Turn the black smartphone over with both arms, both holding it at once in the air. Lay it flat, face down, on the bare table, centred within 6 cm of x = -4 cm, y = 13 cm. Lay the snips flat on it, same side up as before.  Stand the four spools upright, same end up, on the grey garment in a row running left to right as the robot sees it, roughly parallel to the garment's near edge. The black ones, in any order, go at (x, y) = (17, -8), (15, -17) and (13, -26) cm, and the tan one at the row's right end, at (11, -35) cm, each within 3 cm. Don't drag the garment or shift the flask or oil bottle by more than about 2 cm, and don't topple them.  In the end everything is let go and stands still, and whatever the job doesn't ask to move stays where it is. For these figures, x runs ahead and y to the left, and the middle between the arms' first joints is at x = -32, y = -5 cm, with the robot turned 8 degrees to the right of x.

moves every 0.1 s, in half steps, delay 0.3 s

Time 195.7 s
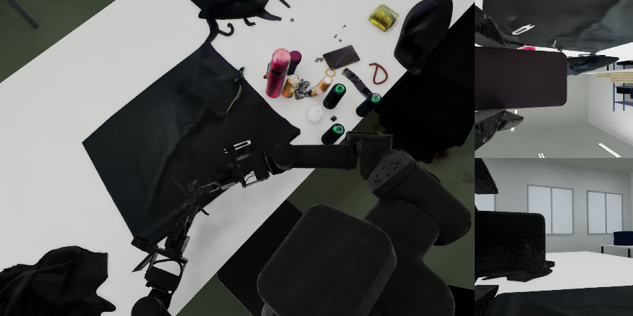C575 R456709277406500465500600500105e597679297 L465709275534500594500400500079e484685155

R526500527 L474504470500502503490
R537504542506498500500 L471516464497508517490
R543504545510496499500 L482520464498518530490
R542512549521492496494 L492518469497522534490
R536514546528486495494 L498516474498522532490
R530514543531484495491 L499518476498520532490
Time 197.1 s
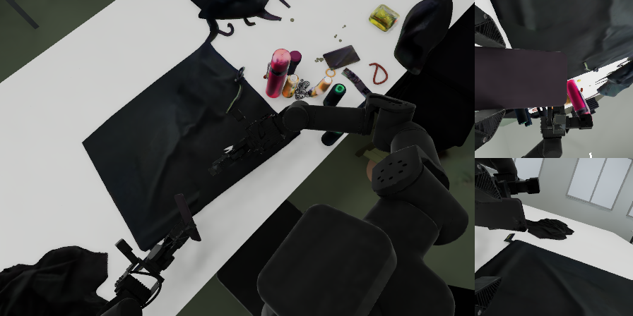C575 R474717298418527450502589545091e602664314 L461720258558529576551414494079e463672146

R521510533533484496495 L500518475498522532490
R522514529531484495493 L500518475499522531490
R524514527531482495495 L500520472498522530490
R524516527531482495492 L500522472497522531490
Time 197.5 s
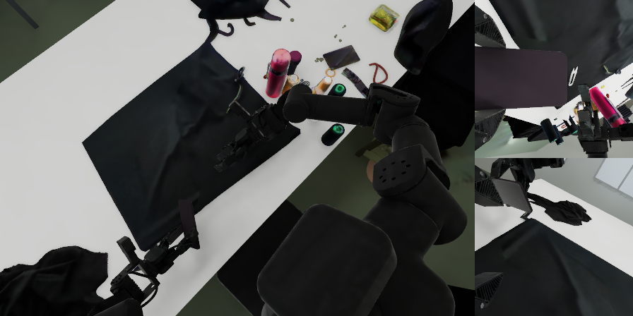C575 R480722305426543449498575566081e601659318 L461724251560546565570431485079e458665142

R522514529530484496494 L500520472498522532490
R524516527530484496492 L502520473498522532490
R524516527531482495495 L502522470497522531490
R524516527531482495493 L502522470497522531490
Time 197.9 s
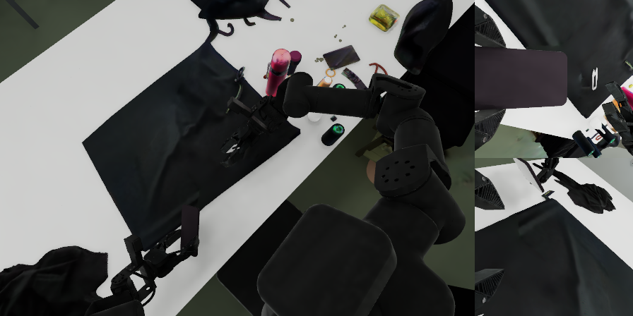C575 R485725312434558452491557581073e602654321 L460728246557561556581448474079e454660139

R524516527530484496495 L500522472497520531490
R525516526530484496492 L502520473498522530490
R525516526531482495494 L500520472499522531490
R524516524531482495492 L500522472498522532490
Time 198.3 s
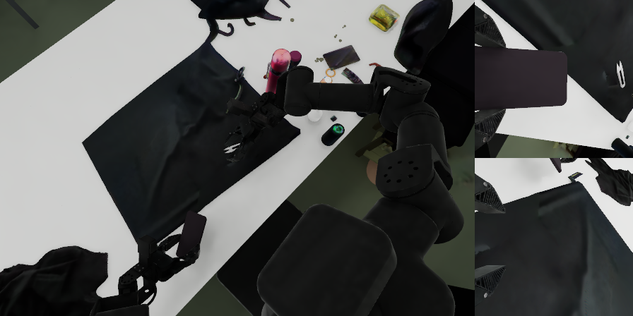C575 R490729317441569459483540590067e602651323 L460732241550573547586465464079e451654137

R524518524528482495495 L503526469497522531490
R525522526528484495493 L503528472497520531490
R522522523527486496495 L503530475498520527490
R514514512517490497500 L506520480498514516490
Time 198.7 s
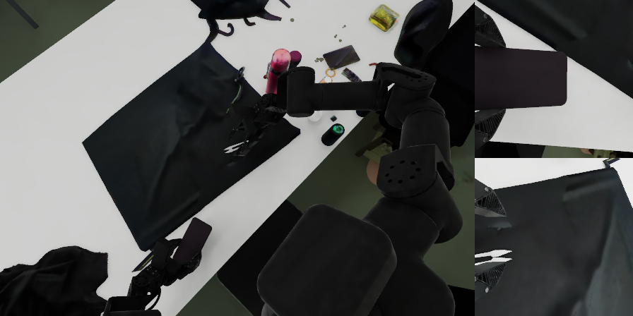C575 R495733325449581471471516594058e604648324 L460737235536585539585487449079e449649135

R507516504509494497500 L502520490498506507490
R504518504504496499500 L497522497500504506490
R503520500503498500500 L499522499
R503518500504498499500 L496516499500502503490
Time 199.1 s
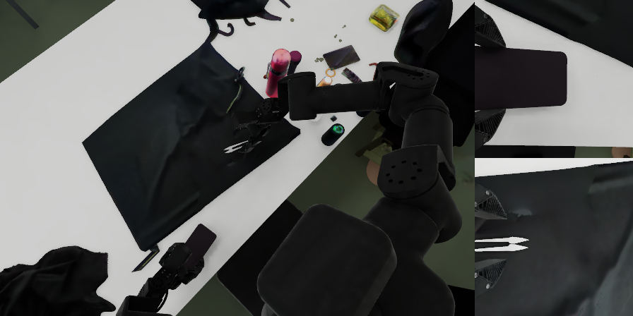C575 R499737329452585479465503593053e605647324 L460742231528590534581497441079e449647134

R504518499 L494514500
R503516500 L494514500500502506490
R503516503501498499500 L496516499
R503514500 L497514500
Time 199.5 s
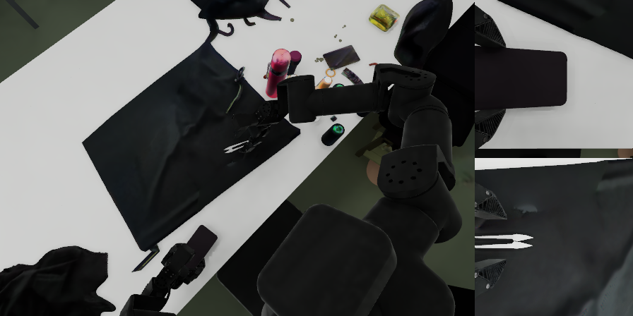C575 R499740329453586480463501593053e604647324 L460745231528590534580498440079e450649135

R501508496 L494508500
R500504497e503510494 L494502503
R500502497 L494500503
R499502496 L494500500
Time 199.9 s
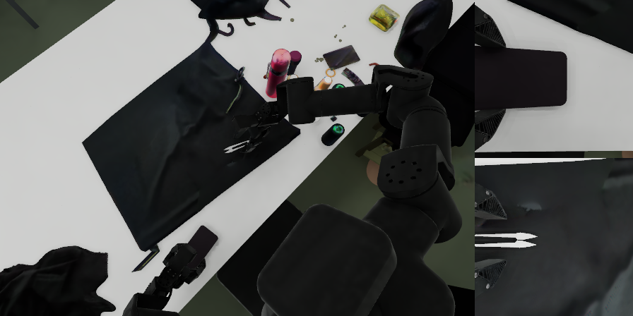C575 R499742330453586481463500593053e604648323 L461748230527590533580499440079e450650135

L494500500
L494502500
L496502499
L497500500
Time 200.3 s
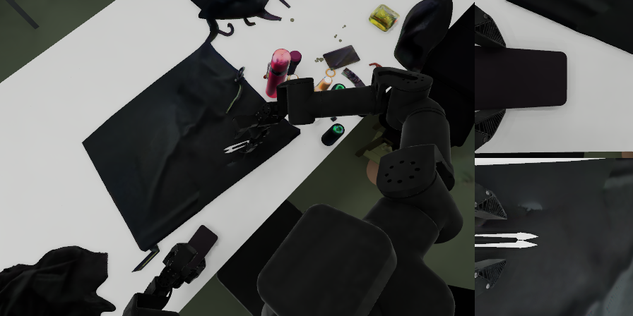C575 R499742330454587481463500593053e604649323 L460748231526590534580499440079e450650135

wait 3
L500506500
L500512500
L501514501
L501514501
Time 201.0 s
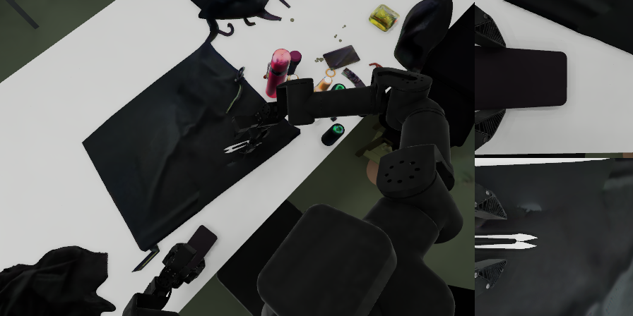C575 R499742329454586481462501593053e604649323 L460749230526591533580500440079e450651135

L501508501
L500500500
L500500500
hold
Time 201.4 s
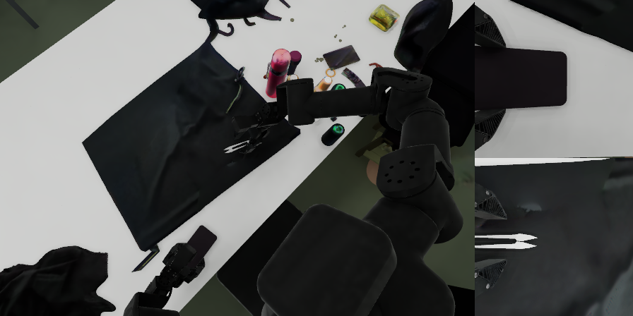C575 R499742329454586481462501593053e604649323 L459751231525591534580500440079e451652136

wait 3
L501500501500500500523
L500500500500500500523
L501500499500500500520
L501500499500500500509
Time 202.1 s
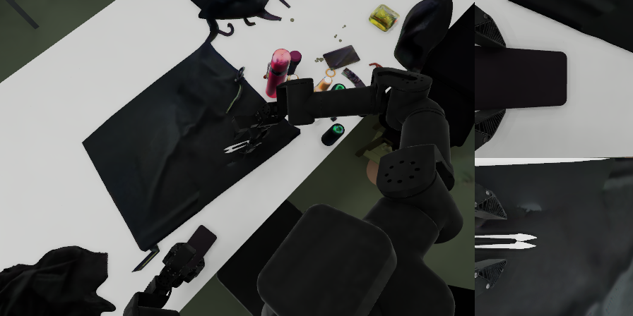C575 R499742329454586481462501593053e604649323 L459751231526591534580500440079e451652136

hold
hold
hold
hold
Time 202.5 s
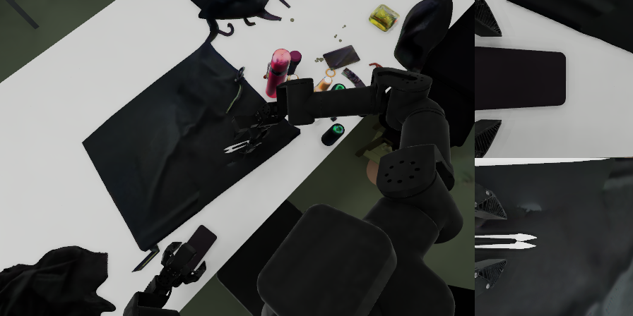C575 R499742329454586481462501593053e604650323 L459751231526591534580500440101e451652136

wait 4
R500506500503500500500
R499512499
R500510497
R500512497
R500514500
R500514497
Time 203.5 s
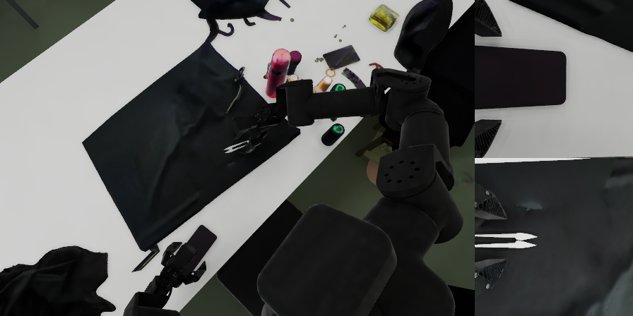C575 R499744329454587481462500593053e604650323 L459751231526591534580500440101e451652136

R501514499
R501514499
R501512499
R501512499
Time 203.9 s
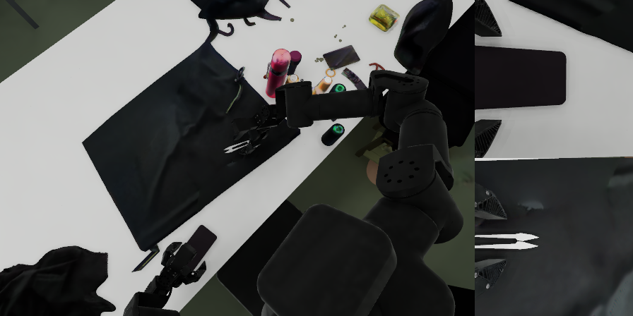C575 R499746329454587482462499593053e603651322 L459751231526591534580500440101e451652136

R500514500
R501514499
R500500500
R500500500
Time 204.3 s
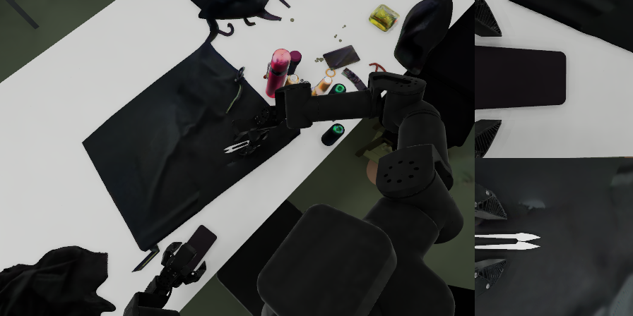C575 R499748329453586482462499593053e603652322 L459751231526591534580500440101e451652136

hold
hold
R501500499
R503496500
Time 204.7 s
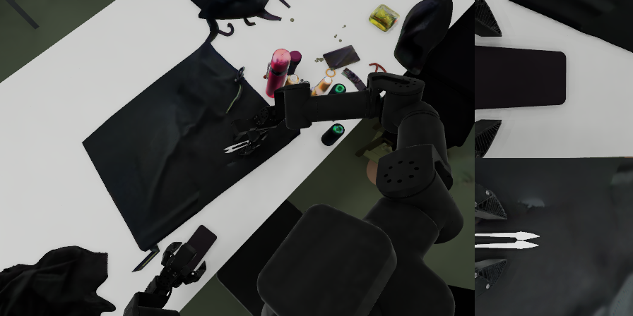C575 R498748329453587482462499593053e602652322 L459751231526591534580500440101e451652136

R503496500500500500484
R503494500499500501484
R501496501499500501477
R501496501501500501484
R501498501501500501465
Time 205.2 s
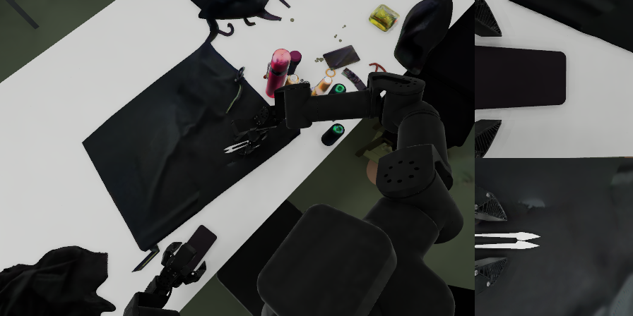C575 R499747329453586481462500593041e603652322 L459751231526591534580500440101e451652136

R501500501500500500471
R501500504500500500482
R501500504501500499482
R501500504501500499482
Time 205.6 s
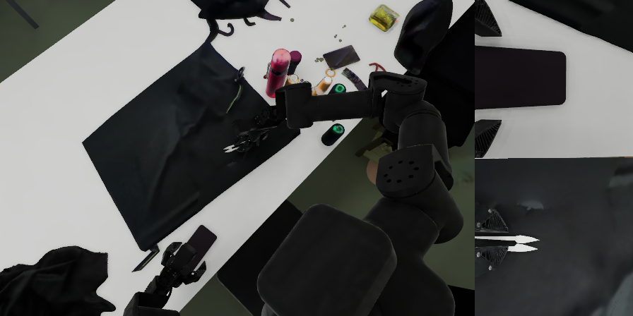C575 R499747329453586481462499592019e603652322 L459751231526591534580500440101e451652136

hold
hold
hold
hold
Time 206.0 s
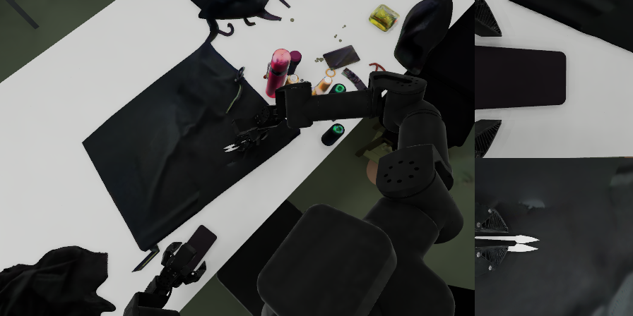C575 R499747330453586482462499593019e603651322 L459751231526591534580500440101e450651135

R499468496 L500468500
R497434494 L500438500
R485436479500496503490 L483432488
R477458461500494503490 L475438474
R481478454499494501490 L474452473
R474486447500492503490 L469464466
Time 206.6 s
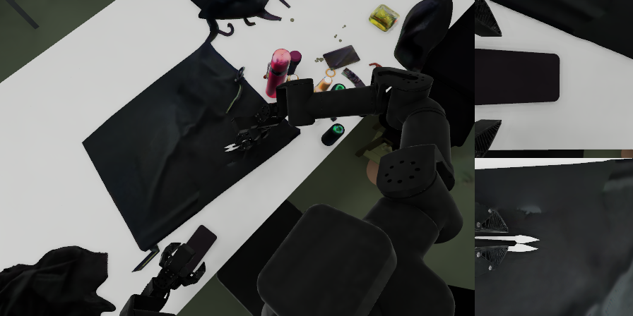C575 R499739328454587481462499592019e604649323 L459741230526590534580500440101e447643134

R473494437501492501490 L463470453
R480496453499494501490 L470486463
R480496456499492501490 L470488460
R475496446500492500490 L467478454
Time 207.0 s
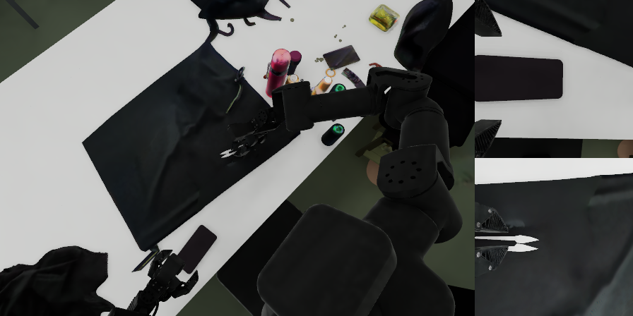C575 R495736318455587480458499591019e602650323 L453732224526590536580500440101e441623135

R469496425499490501490 L446476441
R469496427499490501490 L450476443
R470496429499490501490 L451476444
R469494430500490503490e468534484 L451474444
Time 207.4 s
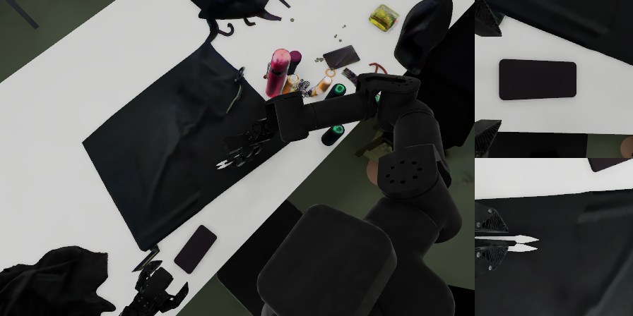C575 R490736307456587477453500588019e598654323 L447727215526590534579500439101e437602141

R470496429500490500490e466536482 L451474444
R472496425497490500490 L451474444
R470494426499488501490 L469486466
R471496430500490503490 L486498486
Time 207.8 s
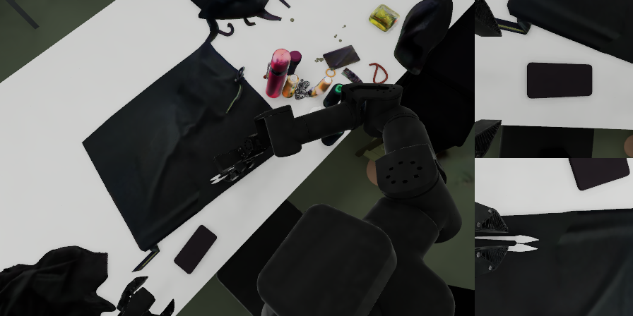C575 R486736296457587475448499586019e592659321 L439722206526590534579500439101e438592143

R470496429499490501490
R473496429499490501490
R470494432500490503490
R473498432500490500490
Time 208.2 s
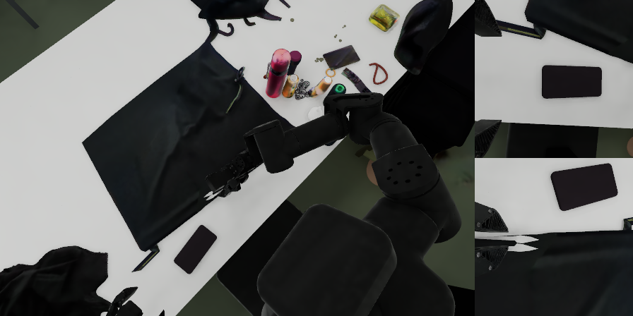C575 R480736282459587472442500582019e583664318 L434720201526591534580500439101e440588143

R471496430500490500490
R470496432500490500490
R470498432499490501490
R471498433499490501490
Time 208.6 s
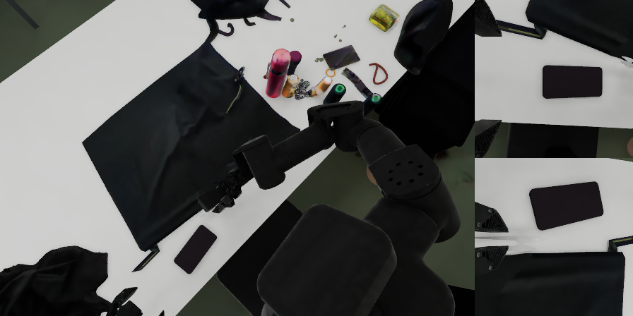C575 R475736268461587469437500578019e574668314 L434720201526591534580500440101e440588143

R474498433500492500490
R471496433500492500490
R471496430499490501490
R471498433500490500490
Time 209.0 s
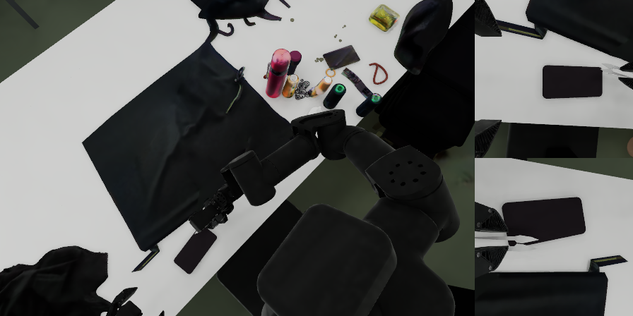C575 R470736254463587466432500573019e564671309 L434720201526591534580500440101e440588143

R484498460
R484502466501496501490
R484508466501496501490
R487506455499494501490
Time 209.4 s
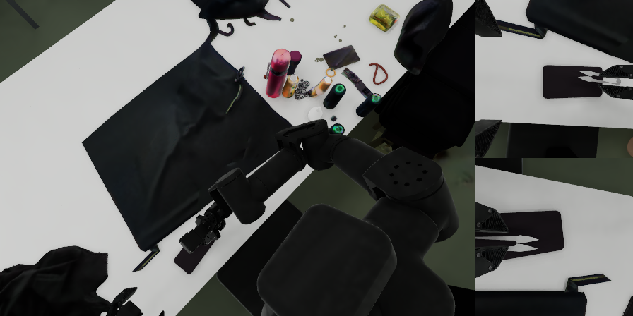C575 R464736240466587463427500569019e553673302 L434720201526591534580500440101e440588143

R491502476
R495510489e489492503
R496518493e491492506
R497518497501498499490
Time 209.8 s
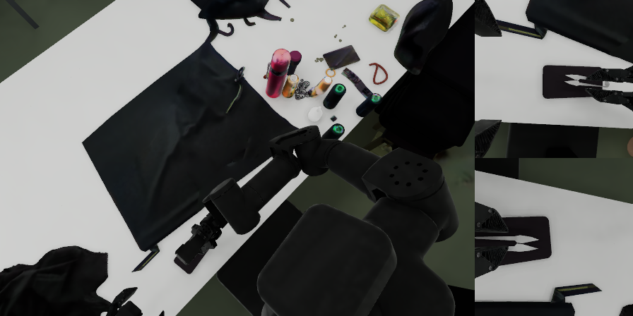C575 R462737234466587463426500567019e550674299 L434720201526591534580500440101e440588143

R499514496
R497512494
R497512494
R499512493
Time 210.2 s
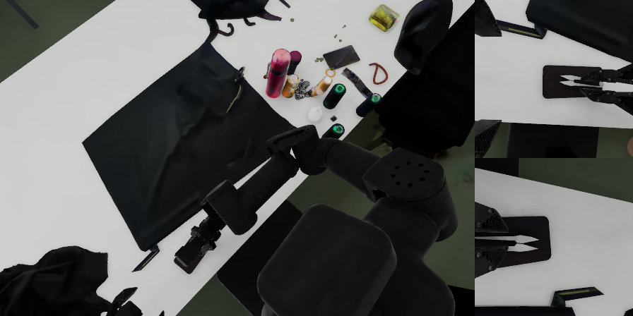C575 R461741234467587463425500566019e548673299 L434720201526591534580500440101e440588143

R500512492
R501506496
hold
hold
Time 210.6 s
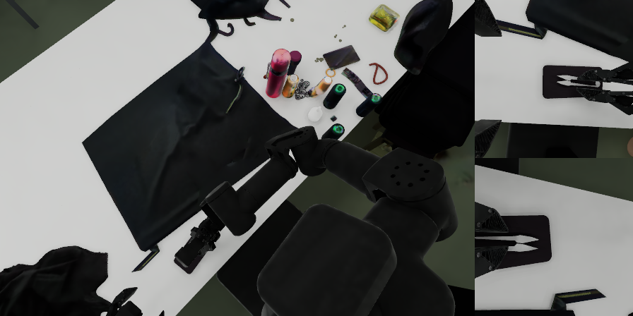C575 R461744233467587463425500566019e548673298 L434720201526591534580500440101e440588143

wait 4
R499504499
R499510499
R501516501
R503518500
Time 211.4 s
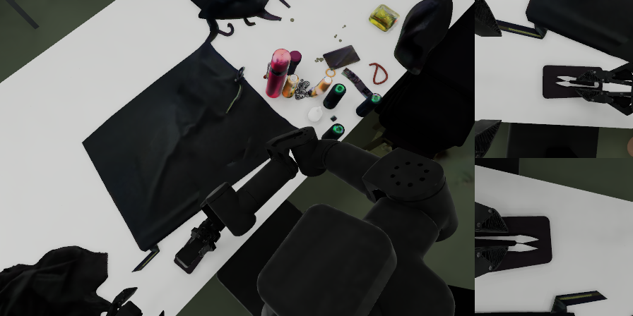C575 R461744233467587463425500566019e548673298 L434720201526591534580500440101e440588143

R501518501
R501518501
R506516503
R500500500500500500490
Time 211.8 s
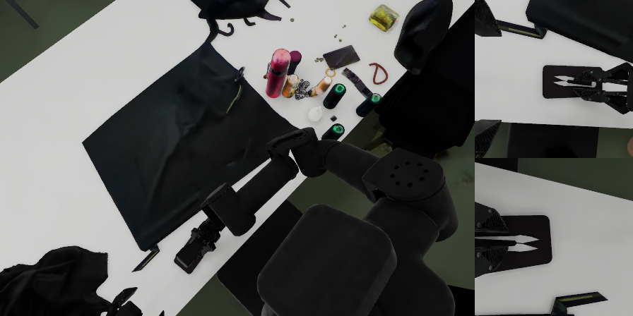C575 R460746232466586462425499566019e548674298 L434720201526591534580500440101e440588143

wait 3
R501502501500500500526
R501502501500500500526
R501502501500500500523
R500500500500500500509
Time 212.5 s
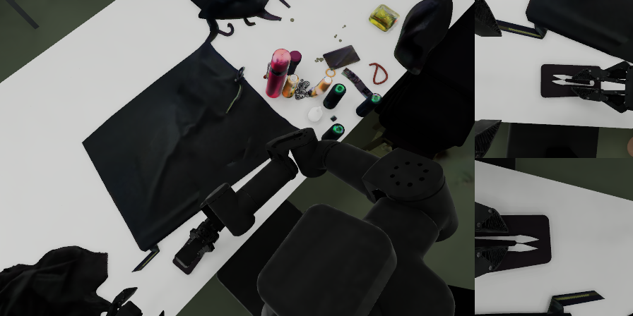C575 R459746232465586462425499566020e548674298 L434720201526591534580500440101e440588143

hold
hold
hold
hold
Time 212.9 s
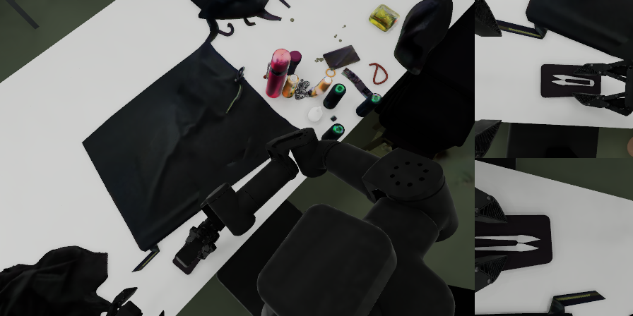C575 R459746232465586462425499566044e548674298 L434720201526591534580500440101e440588143

R500468500
R500436500
R514426517500502503500
R533438535500504503500
R549466545500506500500
R550480543500506500500
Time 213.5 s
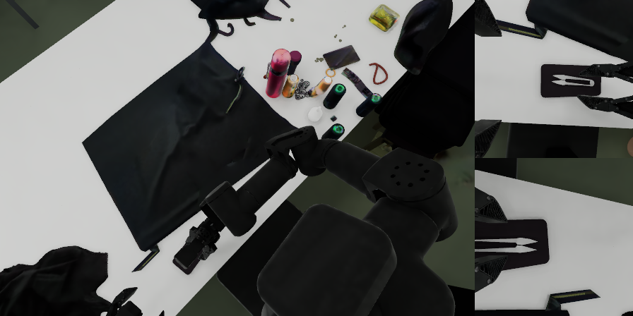C575 R461737233466586462425499566044e550673300 L434720201526591534580500440101e440588143

R553490543500506500506
R553490543500506500506
R554490545500506500506e559484538
R553490543500506500500e560478539
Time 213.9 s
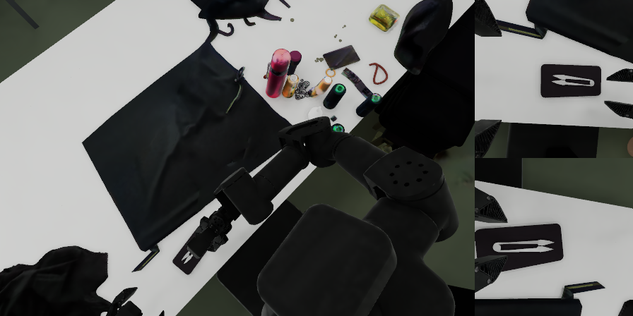C575 R472731242464586463428499569045e559672307 L434720201526591534580500440101e440588143

R550490549501506501500
R550488546500506500500
R554490545500506500500
R552490545500506500500
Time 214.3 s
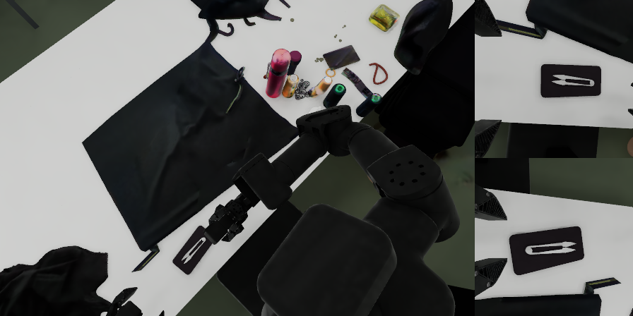C575 R483730250463586465430499572051e572669313 L434720201526591534580500440101e440588143

R554492542500506500506
R553490543500506500506
R556492543500506500506
R554490545
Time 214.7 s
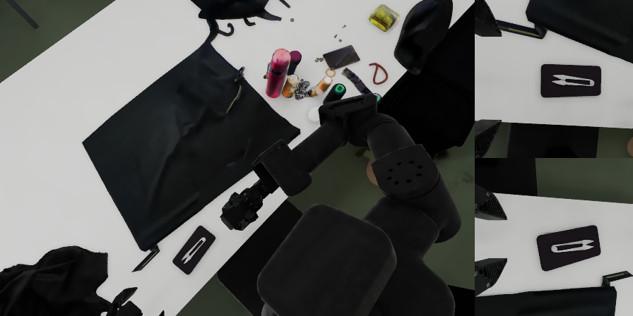C575 R494728259461586466433499575052e587663318 L434720201526591534580500440101e440588143

R557492545500506497500
R554492548501506499500
R554490545500506500500
R557492545501506499500
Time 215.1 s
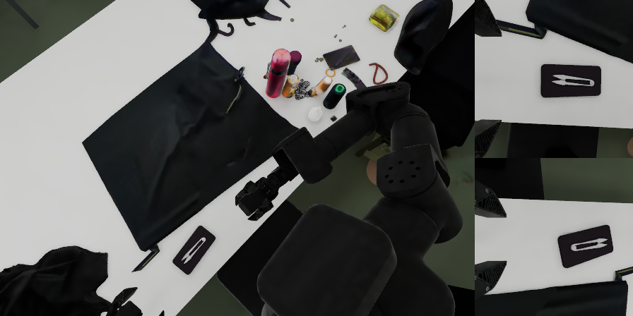C575 R506726268461586467436500577058e602653321 L434720201526591534580500440101e440588143

R557492545501506499505
R556492543501506499505
R559494546501506499506
R557492545500506497500
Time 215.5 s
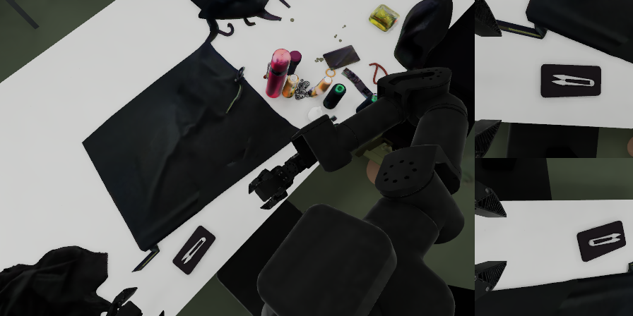C575 R515724276459586469439499579058e614641322 L434720201526591534580500440101e440588143

R560496548500506497500
R559496546501506499500
R563498548501506496500
R560496545500506497500
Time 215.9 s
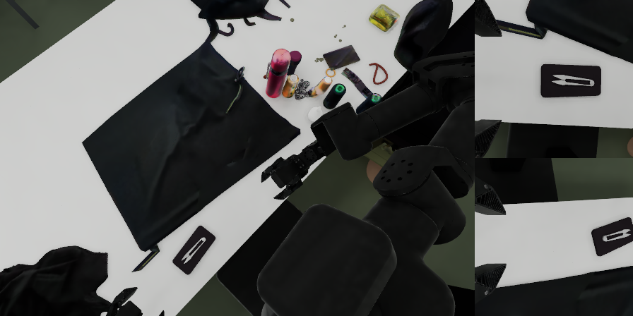C575 R527721285457585470442499581064e625622319 L434720201526591534580500440101e440588143

R560496548501506499506
R561496546500506497506
R560496548500506497506
R559496549503506497500
